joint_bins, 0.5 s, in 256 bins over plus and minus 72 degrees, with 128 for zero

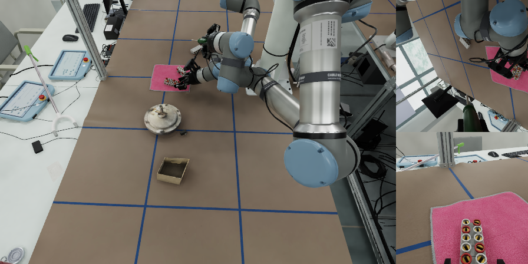R joints 14 -24 48 -84 44 106, 526 67 28, 78 -28 -56, -35 -94 -1, 60. L joints -40 -85 -129 -159 -104 101, 375 223 409, 39 -78 -48, 31 61 -73, 23. Camera 371 1118 1002, 2 -58 -81, -100 -3 0

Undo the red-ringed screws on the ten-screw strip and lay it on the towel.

127 127 137 119 128 129 174 128 128 128 128 128 128 0
